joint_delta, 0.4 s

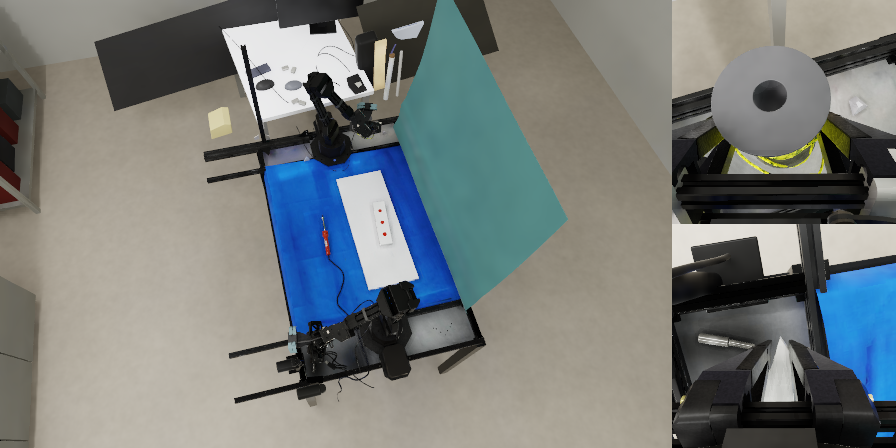R joints 94 -10 47 -11 35 21, -311 -470 73, -32 9 -94, 16 99 4, 14. L joints 52 -21 64 47 73 -136, 182 511 99, 25 70 -67, 95 -31 2, 55. Camera -306 -850 1864, 11 44 -89, 97 -24 0

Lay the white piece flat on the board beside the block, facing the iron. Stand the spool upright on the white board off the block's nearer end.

R397438530499514495486 L427536466540459534459
